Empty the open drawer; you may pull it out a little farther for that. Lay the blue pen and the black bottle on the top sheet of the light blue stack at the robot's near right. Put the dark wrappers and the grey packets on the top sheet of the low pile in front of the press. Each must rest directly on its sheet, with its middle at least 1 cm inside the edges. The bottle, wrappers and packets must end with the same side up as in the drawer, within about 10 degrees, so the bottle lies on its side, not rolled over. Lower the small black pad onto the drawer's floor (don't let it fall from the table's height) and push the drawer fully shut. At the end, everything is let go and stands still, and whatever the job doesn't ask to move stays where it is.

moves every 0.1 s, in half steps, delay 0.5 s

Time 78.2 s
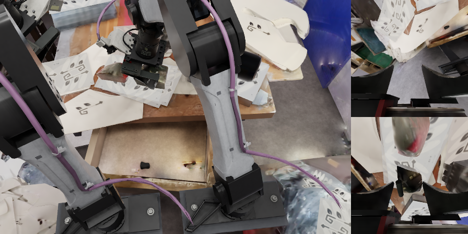C562 R485670373475597503515500599086 L419621345499598517581511443086

R502496508
R500492515
R499482522
R497470532503500503500
R494446534509498505500
R494428534510498507500
R494410525510498507500
R491390524512498508500
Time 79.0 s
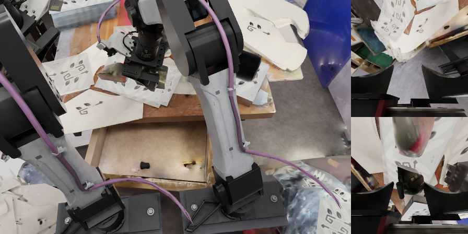C562 R485671372476597502515502599086 L419621345499598517581511443086

R499390512511498506500
R502390504511498506500
R514410478508496503488
R525432455506494499488
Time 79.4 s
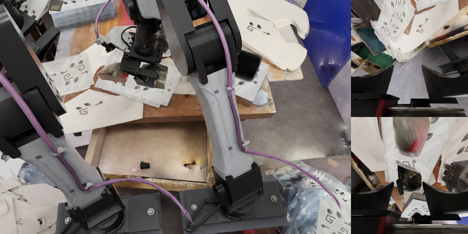C562 R484667373476597500515504599086 L419621345499598517581511443086

R544466418500492496477
R558494392493490490483
R560518382492488488474
R558528383493486490483
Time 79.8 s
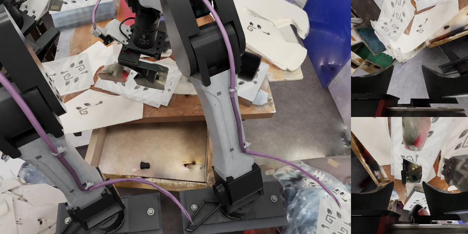C562 R486658371478597497515507599084 L419621345499598517581511443086

R558534383493486490475
R557536385493486490484
R552540390493486490478
R549542391491488491486
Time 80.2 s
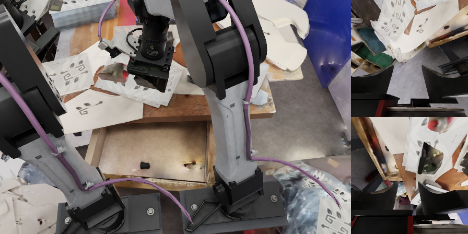C562 R494657355483598491514512598056 L419621345499598517581511443086

R542546397490488493485
R538548401491490495492
R523552412490494498490
R512554417489496501500
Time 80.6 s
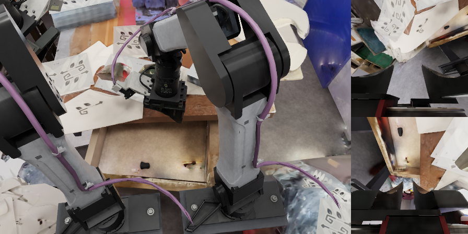C562 R504667333491598481510520598025 L419621345499598517581511443086

R499558421487500501500
R494562412483502501500
R492548411485504500500
R489534415487506501500
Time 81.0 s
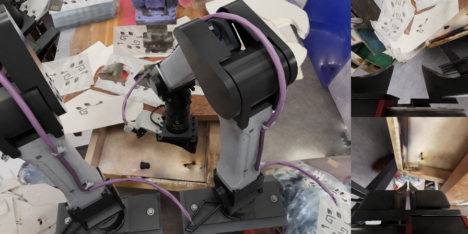C562 R512677314499596473505527596002 L419621345499598517581511443086

R487526424492508502500
R489526428492508502500
R493534446492510502500
R495542460491510500500
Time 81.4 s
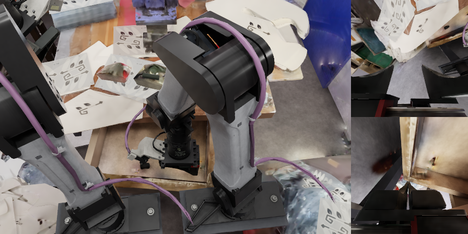C562 R513688301500595470502530595000 L419621345499598517581511443086

R499544478496508500500
R499542487497506499500
R499528507504504500500
R500516524511502499500
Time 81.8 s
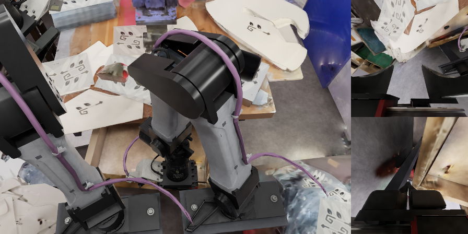C562 R511695290500595468500532595000 L419621345499598517581511443086

R497506550522500501500
R501502564529500500500
R506500583542500500500
R504498608557498500500
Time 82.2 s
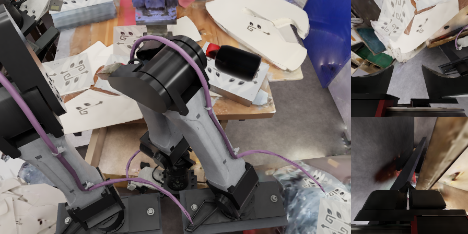C562 R512703287500595468504532595000 L419621345499598517581511443086

R506496636573496495500
R507492653581496493500
R508490660583496493500
R509488657582496491500
